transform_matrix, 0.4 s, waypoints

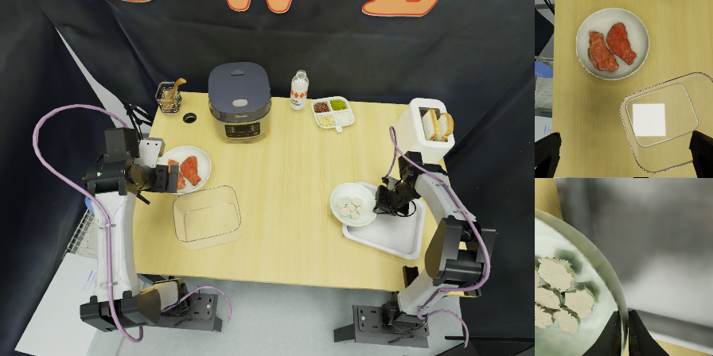R 319 -282 99, 0 27 -96, -23 -94 -27, 5. L 277 362 307, 50 1 -87, 0 -100 -2, 90. Camera -100 49 1009, 49 3 -87, 7 -100 0
right matrix: 0.973 -0.233 -0.003 0.319 -0.223 -0.935 0.274 -0.282 -0.067 -0.266 -0.962 0.099; gripper: 0.005
left matrix: 0.869 -0.004 0.495 0.277 -0.011 -1.000 0.012 0.362 0.495 -0.016 -0.869 0.307; gripper: 0.090

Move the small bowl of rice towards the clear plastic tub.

right matrix: 0.962 -0.263 0.078 0.303 -0.274 -0.935 0.224 -0.115 0.015 -0.236 -0.972 0.096; gripper: 0.000
